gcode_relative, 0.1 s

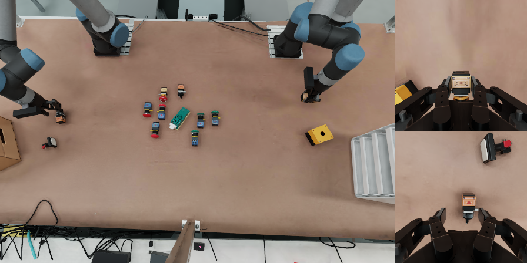R 471 -683 94, -1 0 -100, 23 -97 0, 58. L 376 537 106, 0 0 -100, -100 10 1, 33. Camera 835 35 937, -31 -2 -95, -2 100 -2

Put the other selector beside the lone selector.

T1 G91 G1 X-0.1 Y0.4 Z-0.1 A0.0 B0.0 C0.0 S58.4
T2 G91 G1 X0.0 Y0.0 Z0.0 A0.0 B0.0 C0.0 S0.0
